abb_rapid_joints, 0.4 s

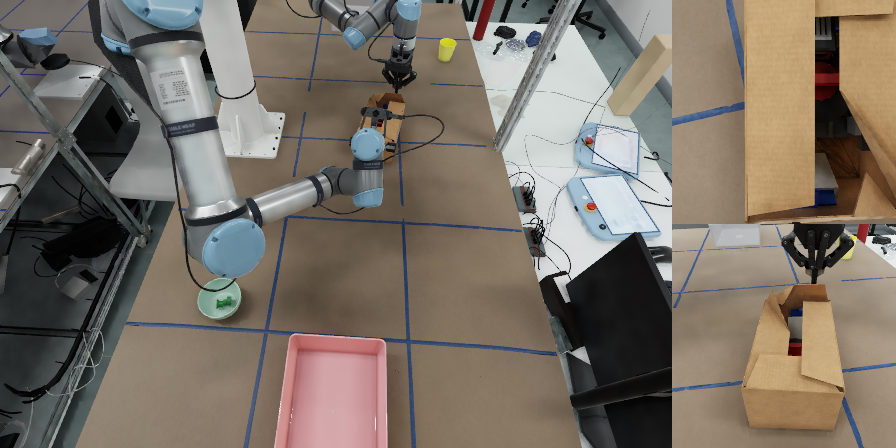R joints 51 -76 92 -13 131 9, 481 -243 204, 12 73 -67, 99 -17 0, 45. L joints -44 -143 -83 -83 -119 45, 568 99 164, 0 0 -100, -98 21 0, 0. Camera 413 -1115 1010, -4 57 -82, 100 6 0
T_ROB_R: MoveAbsJ [50.5,-75.9,91.7,-12.5,131.2,9.4], vmax, fine, tool0;
T_ROB_R: g_MoveTo 44.7;
T_ROB_L: MoveAbsJ [-44.0,-142.5,-82.6,-82.9,-119.1,45.1], vmax, fine, tool0;
T_ROB_L: g_MoveTo 0.0;

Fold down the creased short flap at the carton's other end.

T_ROB_R: g_MoveTo 44.1;
T_ROB_L: MoveAbsJ [-41.1,-145.2,-76.3,-88.2,-117.2,42.5], vmax, fine, tool0;
